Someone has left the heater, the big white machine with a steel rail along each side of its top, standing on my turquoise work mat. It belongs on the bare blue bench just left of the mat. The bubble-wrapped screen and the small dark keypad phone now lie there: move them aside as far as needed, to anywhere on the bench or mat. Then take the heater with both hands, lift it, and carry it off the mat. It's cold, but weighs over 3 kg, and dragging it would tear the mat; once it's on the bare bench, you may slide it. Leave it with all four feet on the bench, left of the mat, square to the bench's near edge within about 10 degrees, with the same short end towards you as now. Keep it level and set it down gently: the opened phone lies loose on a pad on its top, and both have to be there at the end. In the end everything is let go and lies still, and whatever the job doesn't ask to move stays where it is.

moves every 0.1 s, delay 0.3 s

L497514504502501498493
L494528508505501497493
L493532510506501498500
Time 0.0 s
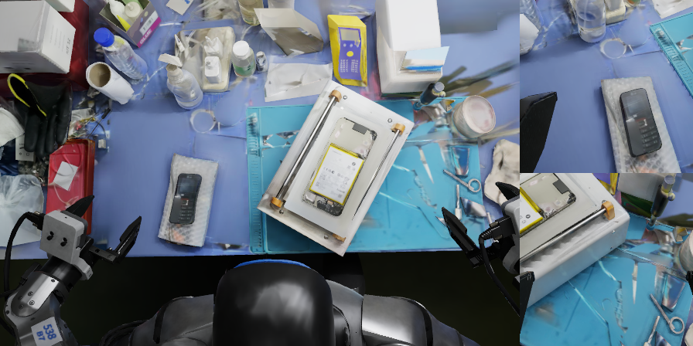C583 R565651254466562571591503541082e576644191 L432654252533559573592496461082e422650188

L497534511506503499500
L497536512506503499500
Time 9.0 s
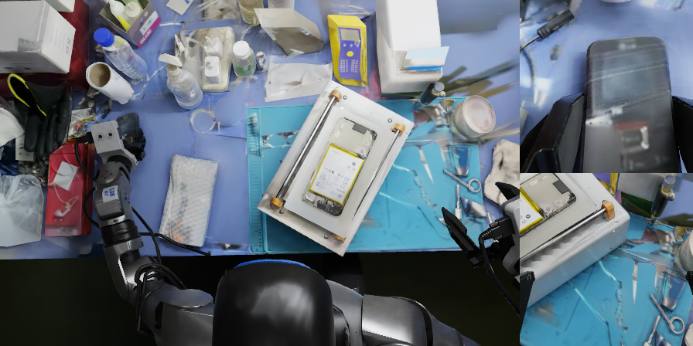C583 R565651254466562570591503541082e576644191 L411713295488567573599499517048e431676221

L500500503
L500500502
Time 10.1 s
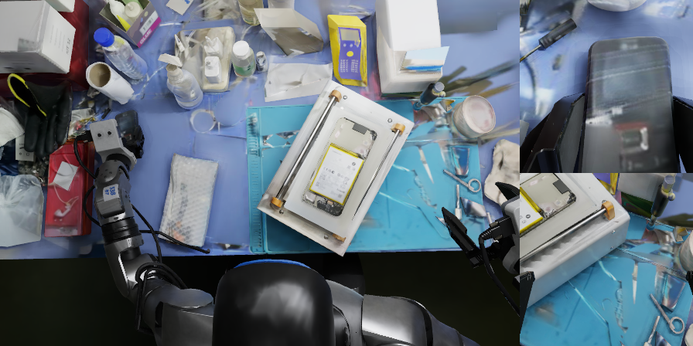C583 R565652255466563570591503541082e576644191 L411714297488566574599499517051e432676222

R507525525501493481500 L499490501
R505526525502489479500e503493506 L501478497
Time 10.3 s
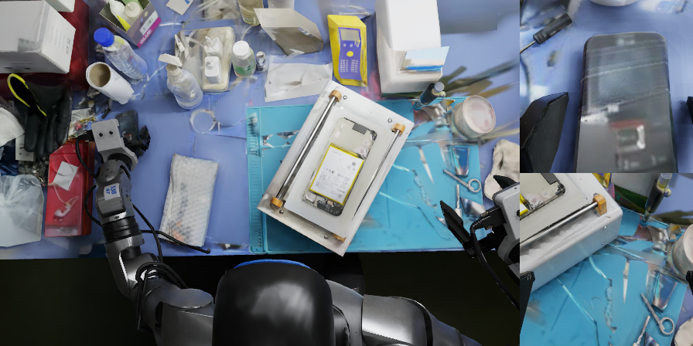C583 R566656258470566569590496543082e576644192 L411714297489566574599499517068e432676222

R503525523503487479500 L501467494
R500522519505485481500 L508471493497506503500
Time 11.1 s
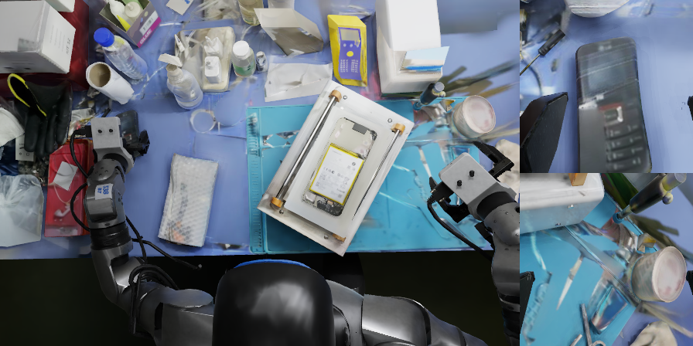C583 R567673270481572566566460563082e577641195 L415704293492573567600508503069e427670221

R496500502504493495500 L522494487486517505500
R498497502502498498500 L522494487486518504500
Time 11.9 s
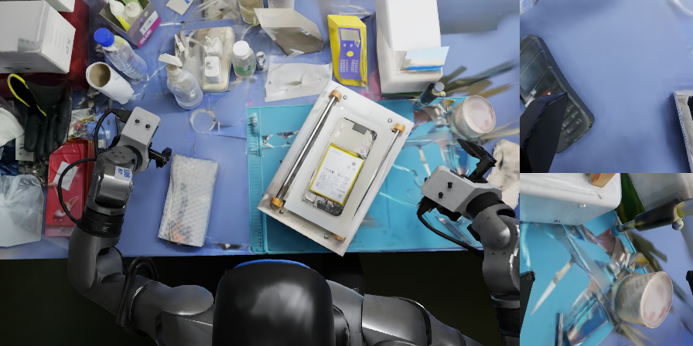C583 R565676271478569569547446570082e577642194 L432698286506591540588514455069e422656228

L520497483488519500500
L520498482489520499500
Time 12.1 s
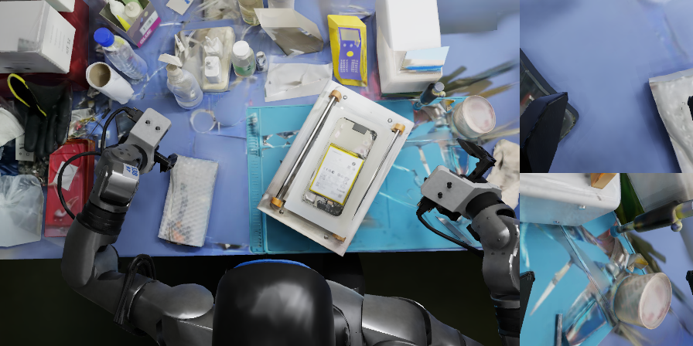C583 R565676271478569569547445569082e577642194 L436698283510594531582510444069e422652230

L520497482490520498500
L520497481491520497500
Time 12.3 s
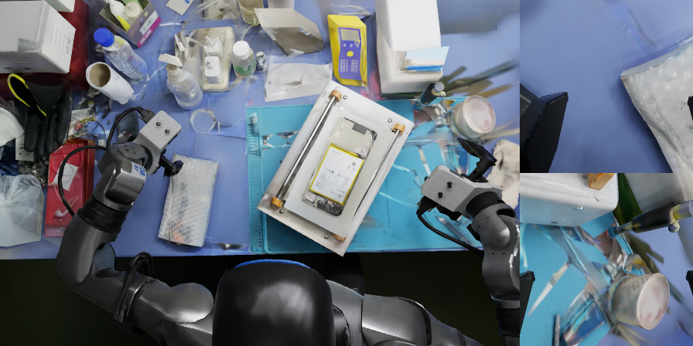C583 R565676272478569569546445569082e577642194 L440697279513597523574505433069e422649231

L521497482492520496500
L521497482495521494500
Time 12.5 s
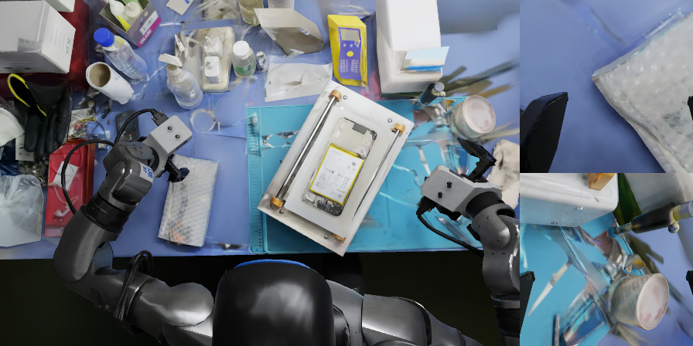C583 R565676272478569569546445569082e577642194 L444697276517598514565500424069e422647232

L521497483497521493500
L521497482499522492500
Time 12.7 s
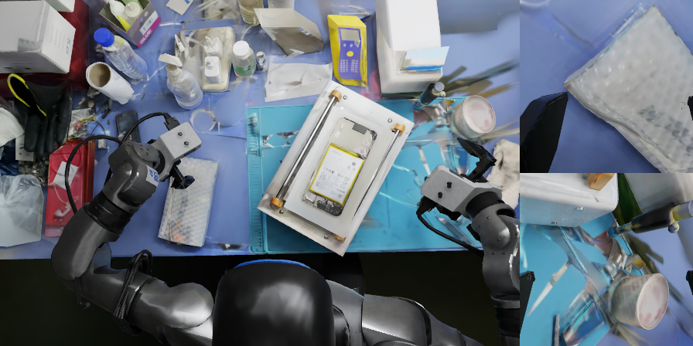C583 R565676272478569569546445569082e577642194 L448697272520598505555493417069e423646233

L522499482500522492500
L521499482502521491500
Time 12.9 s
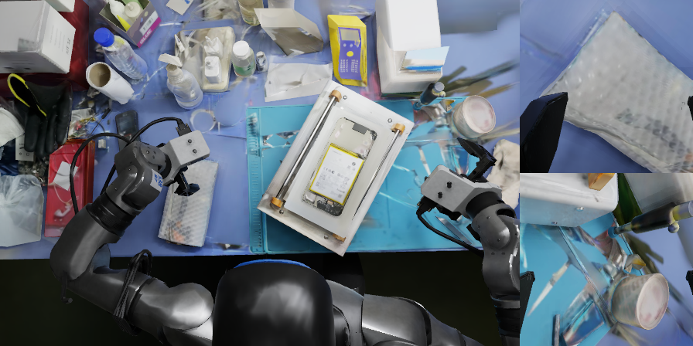C583 R565676272478569569546445569082e577642194 L452696268524597499543488411069e422645232

L521499483504521491500
L514498490504514493500
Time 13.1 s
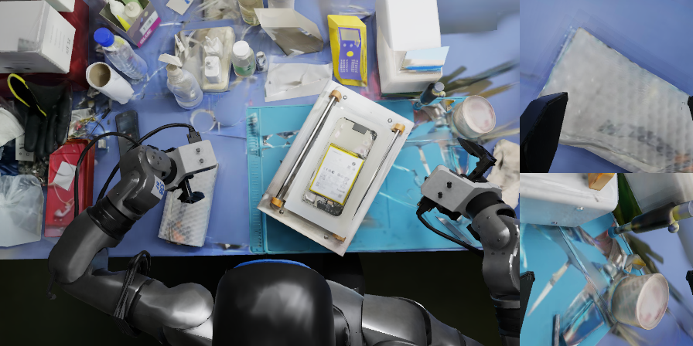C583 R565676272478569569546445569082e577642194 L456697265528596494530485406069e422645231

L512498492506512494500
L511499492506511494500
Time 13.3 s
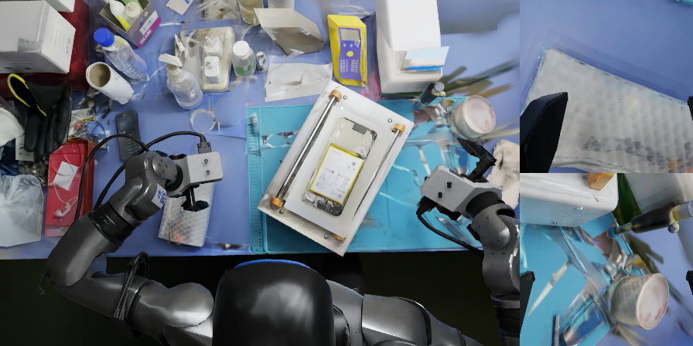C583 R565676272478569569546445569082e577642194 L459697261532594490517484403069e421645230

L511499491506511494500
L509498496505508495500
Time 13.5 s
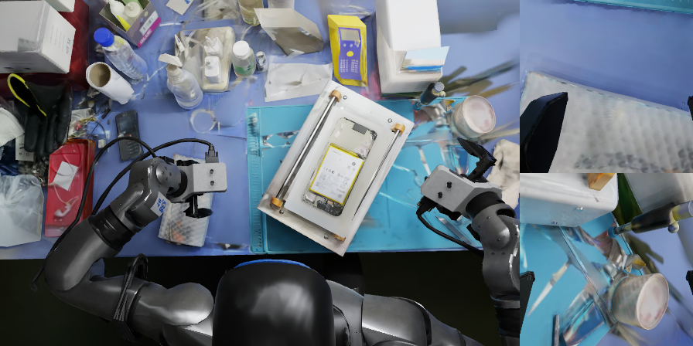C583 R565676272478569569546445569082e577642194 L462697258534593489507485401069e421645228

L507499497505506496500
L506499497505506497500
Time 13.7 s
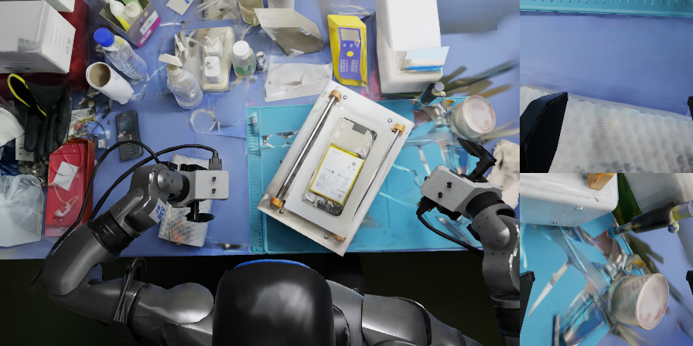C583 R565676272478569569546445569082e577642194 L464698256537592489500488401069e420645227

L505499497504505497500
L504499498504505497500
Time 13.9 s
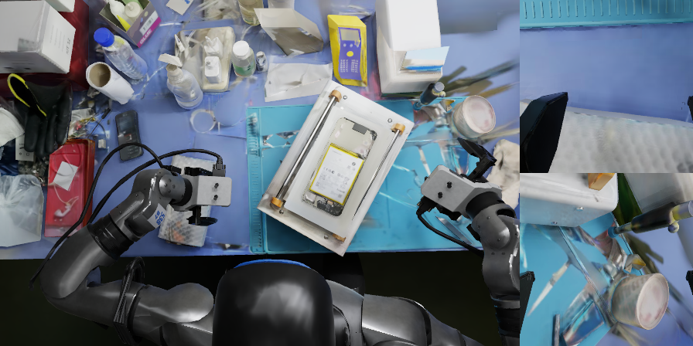C583 R565676272478569569546445569082e577642194 L465698255539592489495490401069e420644226

L503500498504505498500
L503500498505505498500
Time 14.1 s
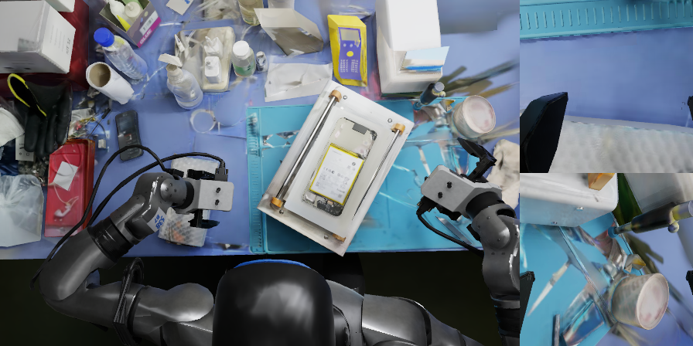C583 R565676272478569569546445569082e577642194 L466698253540591489491492401069e420644225

L503500498505504498500
L501499500503502499500
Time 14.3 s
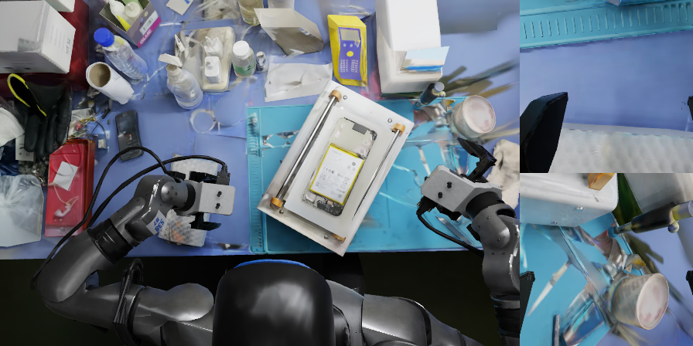C583 R565676272478569569546445569082e577642194 L467698252541590490488494401069e419644224

L501499502
L500499503
